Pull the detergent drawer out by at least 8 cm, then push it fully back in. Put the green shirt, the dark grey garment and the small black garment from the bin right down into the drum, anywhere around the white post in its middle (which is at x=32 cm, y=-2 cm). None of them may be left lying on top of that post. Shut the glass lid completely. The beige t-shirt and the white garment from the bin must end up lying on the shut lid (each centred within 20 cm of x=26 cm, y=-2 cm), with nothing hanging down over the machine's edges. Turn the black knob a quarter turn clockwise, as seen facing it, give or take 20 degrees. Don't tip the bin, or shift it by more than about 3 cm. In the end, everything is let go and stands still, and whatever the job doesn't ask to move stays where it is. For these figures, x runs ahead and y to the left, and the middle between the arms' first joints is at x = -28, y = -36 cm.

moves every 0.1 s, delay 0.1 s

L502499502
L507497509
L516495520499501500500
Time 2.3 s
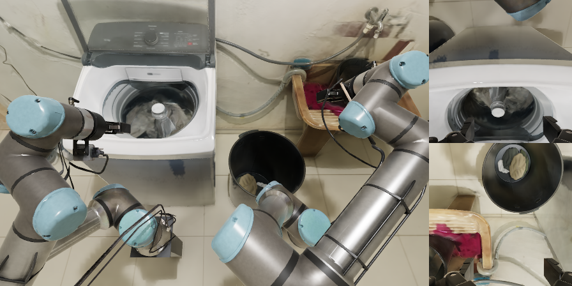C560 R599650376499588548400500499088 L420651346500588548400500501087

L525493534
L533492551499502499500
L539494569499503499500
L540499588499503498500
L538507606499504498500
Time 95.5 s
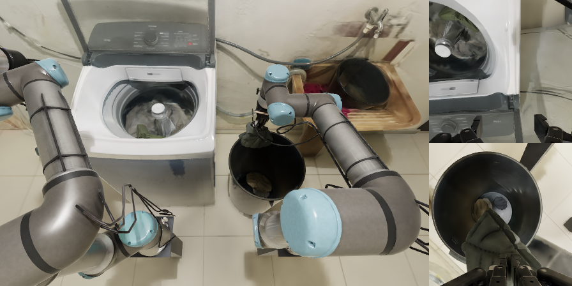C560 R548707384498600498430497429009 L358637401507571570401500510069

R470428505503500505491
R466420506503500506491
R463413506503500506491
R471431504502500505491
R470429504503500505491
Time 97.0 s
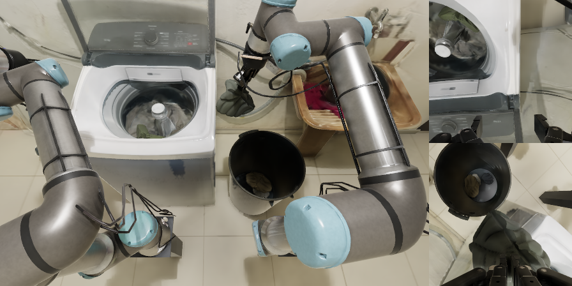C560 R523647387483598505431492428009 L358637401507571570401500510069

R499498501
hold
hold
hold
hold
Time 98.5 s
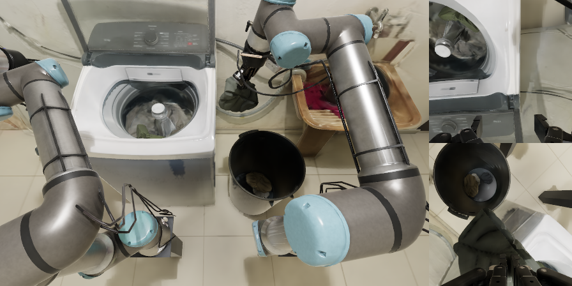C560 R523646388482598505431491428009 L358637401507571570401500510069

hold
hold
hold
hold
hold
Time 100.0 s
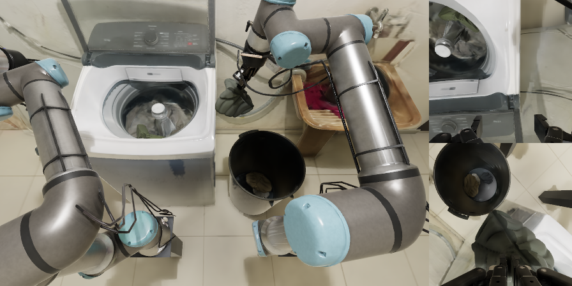C560 R523646388482598505431491428009 L358637401507571570401500510069

hold
hold
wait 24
R494500505500499500491
R477501517501494499491
R450503533502488497491
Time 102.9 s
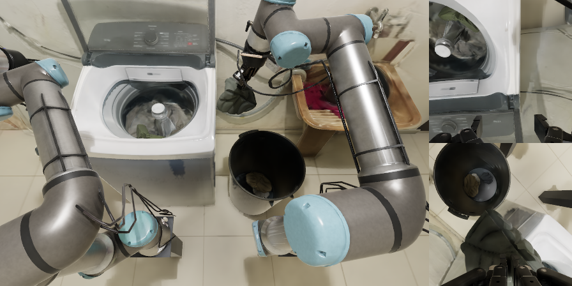C560 R523646388482598505431491428009 L358637401507571570401500510069

R418509548503480496491
R384519557504474494491
R400518546503478496491
R379528543503475495491
R365539534504474495491
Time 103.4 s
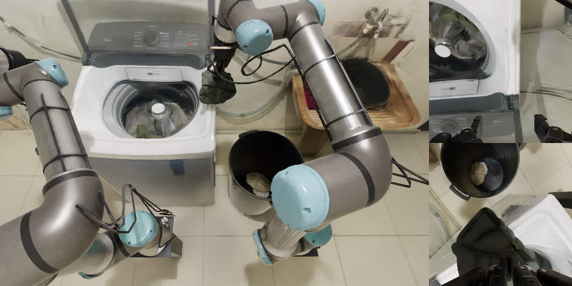C560 R499649401485599504446496416009 L358637401507571570401500510069

R390533524503479496491
R381540516503478496491
R388541507503480497491
R404537502503483497491
R431528500502488498491
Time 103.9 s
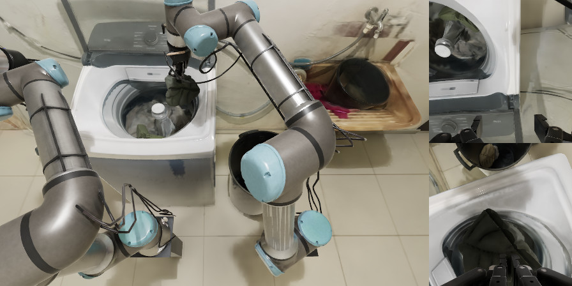C560 R464660408489599504466500406009 L358637401507571570401500510069

R457518499502492499491
R477510499501496500491
R489505499
R494502500
R497501500
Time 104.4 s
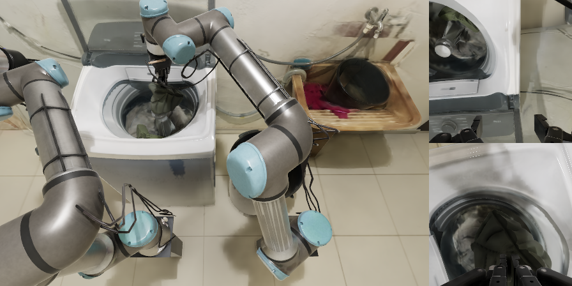C560 R450666407489599505474502403009 L358637401507571570401500510069

hold
hold
hold
hold
hold
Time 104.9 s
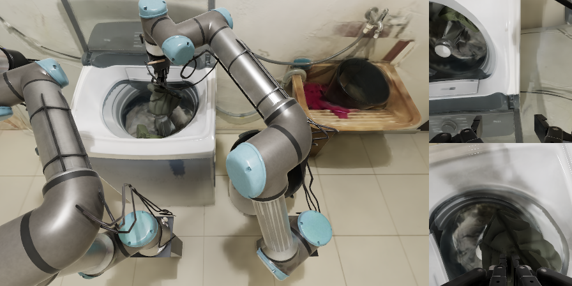C560 R450666407489599505474502403009 L358637401507571570401500510069

hold
hold
R498519503499500497491
R491568511497501489491
R485636516495502479491
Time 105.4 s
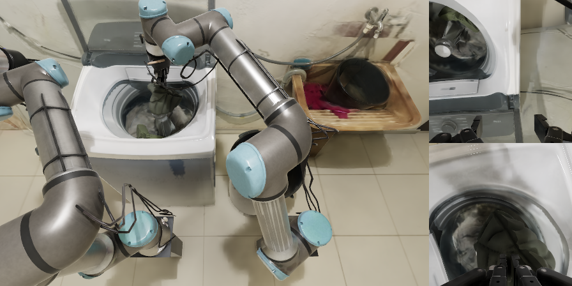C560 R449667407490599505474502403009 L358637401507571570401500510069

R486627514495502480491
R490601509497501484491
R492636505496501478491
R494607502497500483491
R497653496497500476491
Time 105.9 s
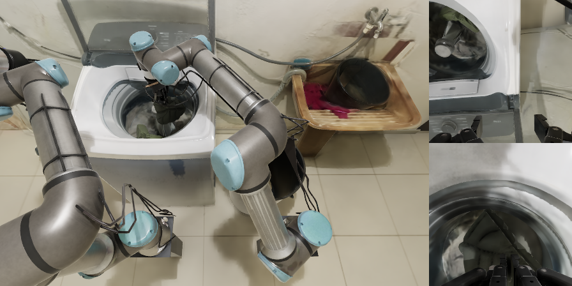C560 R446701411508600501473503404009 L358637401507571570401500510069

R499621495498500481491
R503639489498499478491
R504603490499499483491
R505592488499499485491
R504562491500499490491
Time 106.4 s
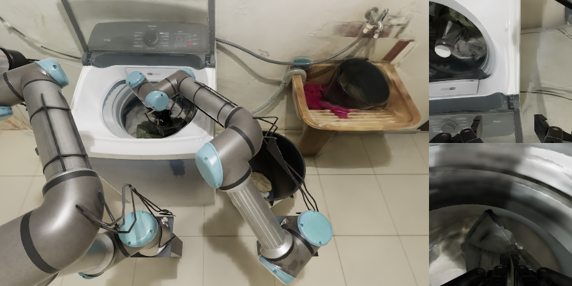C560 R445739410529596499475507403009 L358637401507571570401500510069

R503540494500499494491
R502523496500499496491
R501512498
R501506499
R501504499
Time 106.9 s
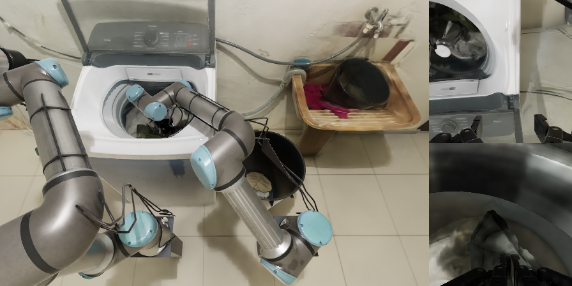C560 R446751408536593499476508403009 L358637401507571570401500510069

hold
hold
hold
hold
hold
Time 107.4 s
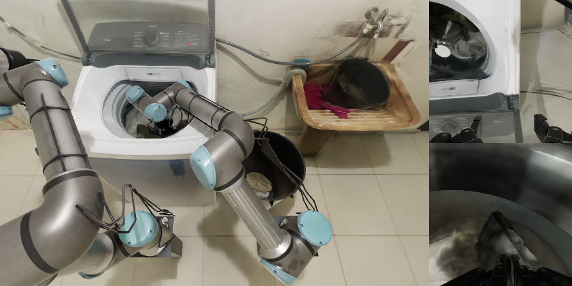C560 R446752408536593500477509403009 L358637401507571570401500510069

R500499500500500500535
R500499500500500500535
R500499500500500500535
R500499500500500501535
R500499500500500501522
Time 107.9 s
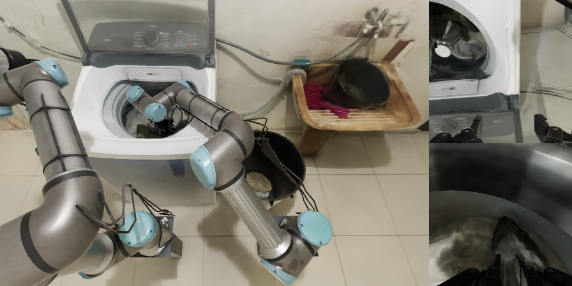C560 R446752408536593499477509403029 L358637401507571570401500510069

R499499500500500501508
hold
hold
hold
hold
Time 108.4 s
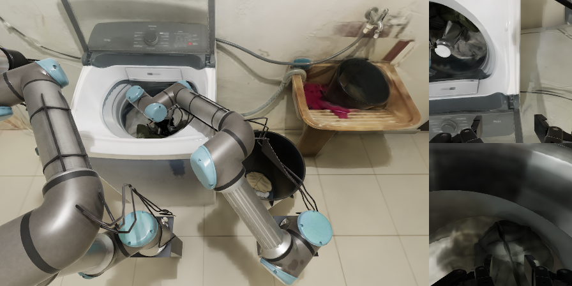C560 R446752408536593499477508403044 L358637401507571570401500510069

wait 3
R501499500
R500497500
R500483499500501504500
R500469499501502509500
R499448497501504517500
R499432496502505523500
R505421494502506526500
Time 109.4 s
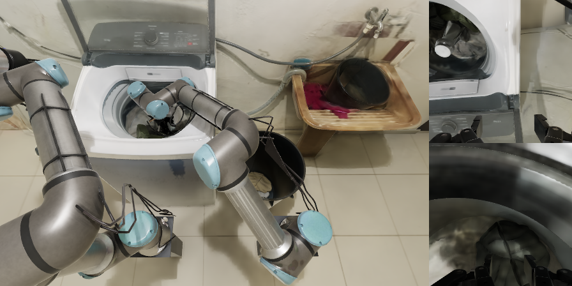C560 R446745408529596499474507404044 L358637401507571570401500510069

R511415493502507528500
R525415491502507523500
R537416489502507518500
R533437491502505511500
R541441490501505508500
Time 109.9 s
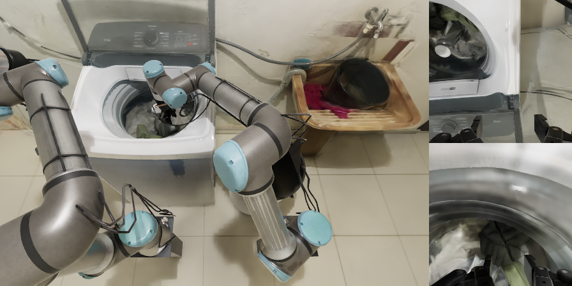C560 R451720406504600500467501406044 L358637401507571570401500510069

R548442489501505506500
R556438488501506506500
R563434486501507506500
R550449489500505505500
R551448488500505505500
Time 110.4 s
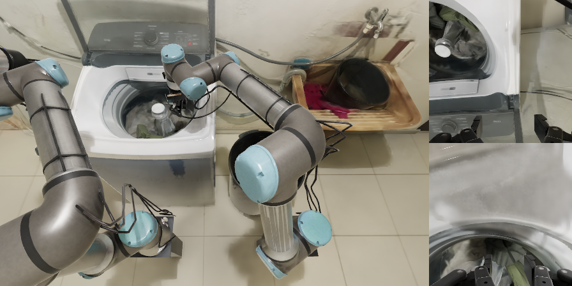C560 R466701403497600501461500408044 L358637401507571570401500510069

R553446488500505505500
R559440487500506505500
R564434486501507506500
R550449489500505505500
R551447488500505505500
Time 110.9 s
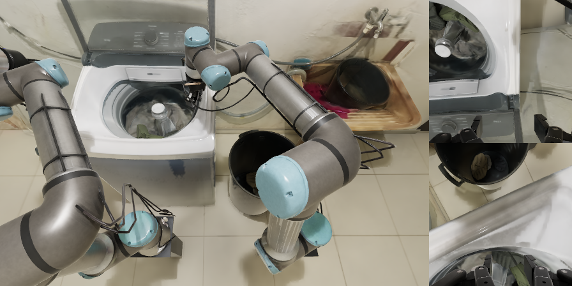C560 R483684400491600502456498410044 L358637401507571570401500510069

R553446488500505505500
R558440487500506505500
R563434486501507506500
R550449489501505504500
R551446489501505505500
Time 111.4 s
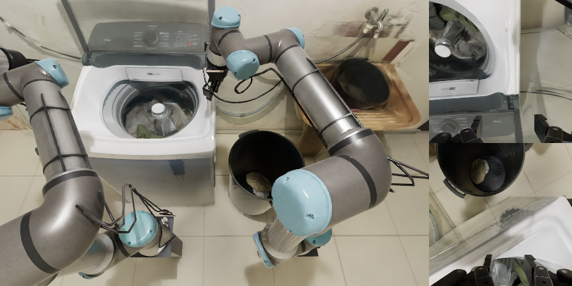C560 R499667397486599503451495413044 L358637401507571570401500510069

R553444489501505505500
R558438488501506505500
R563433487501507506500
R549448489500505505500
R534464492500504503500
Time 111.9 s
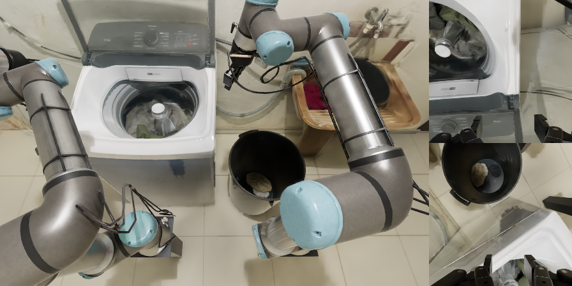C560 R516649394481598505446494416044 L358637401507571570401500510069

R519480495
R509490497
R504495499
R502498500
hold
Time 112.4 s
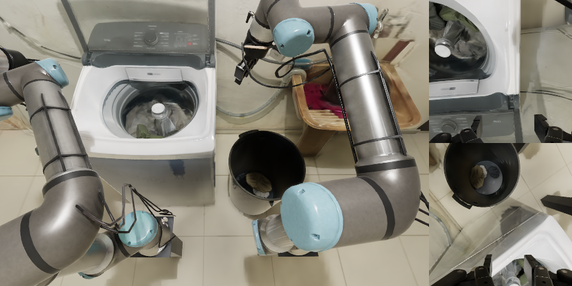C560 R523642393479598505444492418044 L358637401507571570401500510069

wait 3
R499504503
R501514510
R503530522499502499500
R507551535498503498500
R511572548498505496500
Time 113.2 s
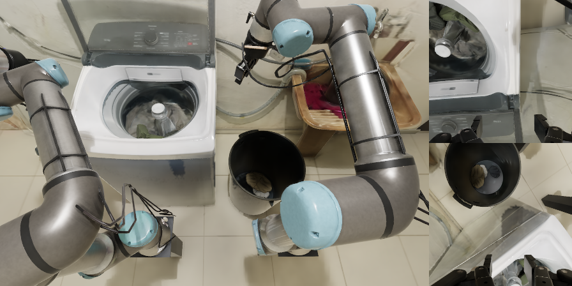C560 R523644395479598505443492418044 L358637401507571570401500510069

R516594557497506495500
R521616562497507494500
R518595549498506495500
R521610547497507494500
R525625543497508493500
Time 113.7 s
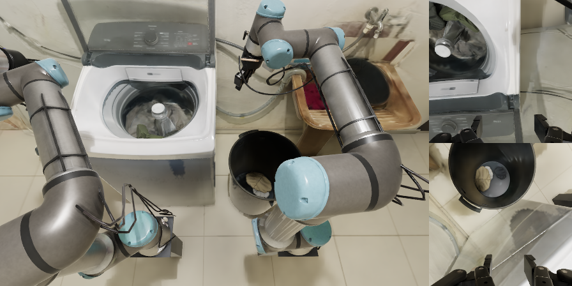C560 R527671411484599504438493422044 L358637401507571570401500510069

R521603533497507495500
R526622529497508494500
R531637522497508493500
R526612514497507494500
R531628506497508493500
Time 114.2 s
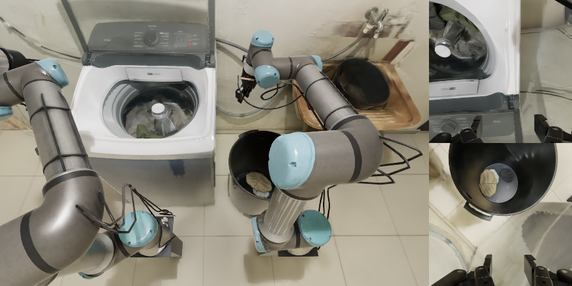C560 R534706422491600502432495427044 L358637401507571570401500510069

R534639494496509493500
R528613492497507494500
R532624481497508493500
R535629468497509493500
R528603471497507494500
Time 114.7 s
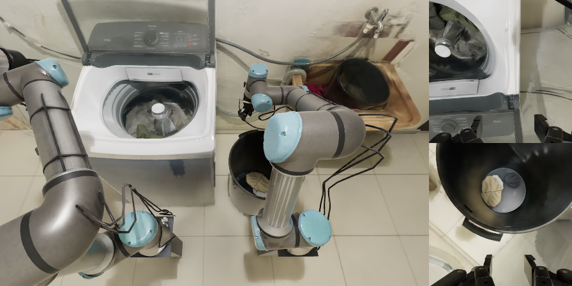C560 R543743422498600500426498433044 L358637401507571570401500510069

R531608459497508493500
R532608448497508493500
R534610435496509492500
R527585446497507494500
R526579439497507494500
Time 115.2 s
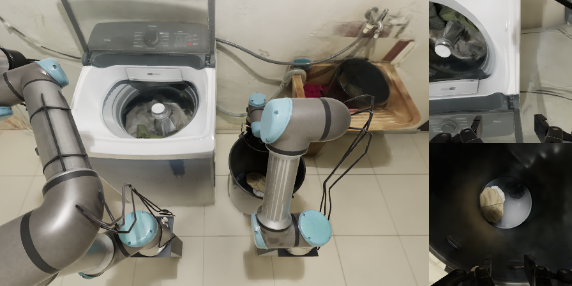C560 R553777410505600497421502439044 L358637401507571570401500510069

R525571436497507494500
R524566432497507494500
R523559431497507494500
R520549437498506494500
R516537446498505495500
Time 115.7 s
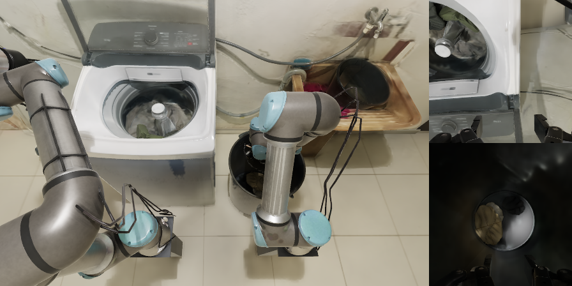C560 R561798391511599493417505445044 L358637401507571570401500510069

R511526460499503497500
R507516473499502498500
R504509484
R503505491
R502503495
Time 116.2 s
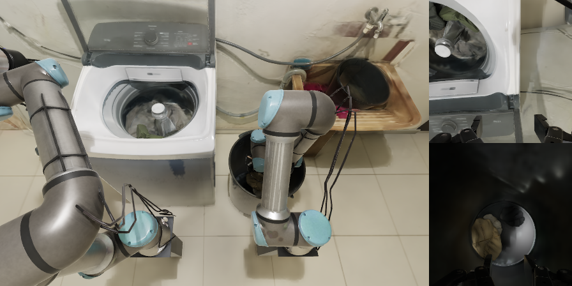C560 R564806380513599492415507447044 L358637401507571570401500510069

R501502497
R501501498
hold
hold
hold
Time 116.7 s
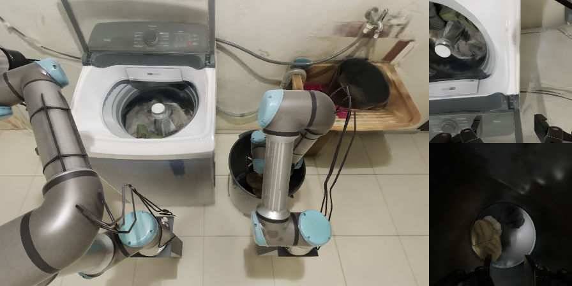C560 R565806379514599491415507448044 L358637401507571570401500510069

hold
R500503502
R502515504498500499500
R505533508496500498500
R509556511493500497500
R512580510490501496500
R515604506488501495500
R518625498486501494500
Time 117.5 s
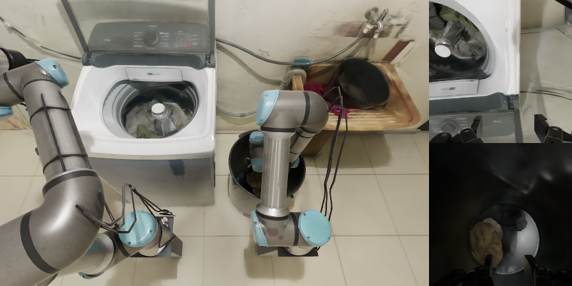C560 R566818381516598486415507448044 L358637401507571570401500510069

R514602495489500496500
R515613484488500495500
R515623472487500495500
R512599475489500496500
R512611462488499495500
